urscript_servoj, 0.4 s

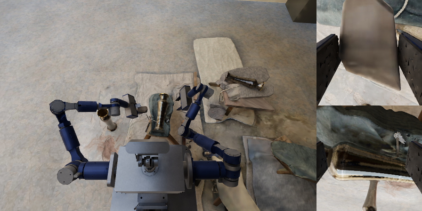R joints -47 119 120 -94 -23 118 65, 507 -181 421, 14 32 -94, -98 -5 -17, 70. L joints -29 69 33 -109 -96 39 -5, 464 111 426, 28 -37 -89, -95 -22 -21, 50. Camera -120 -44 1502, 50 1 -87, 0 -100 -1
servoj([-0.8270, 2.0837, 2.0921, -1.6460, -0.4096, 2.0580, 1.1297]) # right
rq_move(46) # right
servoj([-0.5115, 1.1975, 0.5729, -1.8973, -1.6676, 0.6724, -0.0894]) # left
rq_move(106) # left

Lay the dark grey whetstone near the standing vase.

servoj([-0.8433, 2.0466, 2.1013, -1.6719, -0.4082, 2.0867, 1.0878]) # right
servoj([-0.5096, 1.1012, 0.6054, -2.0027, -1.5612, 0.6422, -0.1794]) # left
rq_move(225) # left
